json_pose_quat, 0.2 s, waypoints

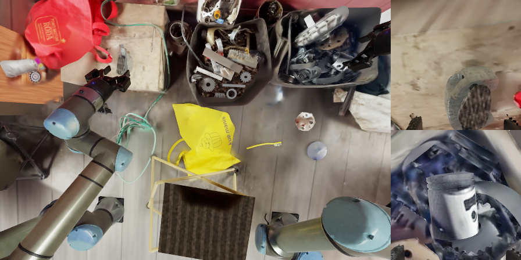R 823 -516 206, 8 0 -100, -91 40 -7, 86. L 702 349 205, 67 -12 -73, 17 98 0, 72. Camera 560 18 864, -10 3 -99, 8 -100 -3
{"right": {"position": [0.823, -0.516, 0.206], "rotation": [0.035, -0.548, 0.835, -0.021], "gripper": 0.086}, "left": {"position": [0.702, 0.349, 0.205], "rotation": [0.364, 0.082, 0.927, -0.031], "gripper": 0.072}}

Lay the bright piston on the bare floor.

{"right": {"position": [0.821, -0.527, 0.196], "rotation": [0.023, -0.567, 0.823, -0.013], "gripper": 0.078}, "left": {"gripper": 0.073}}
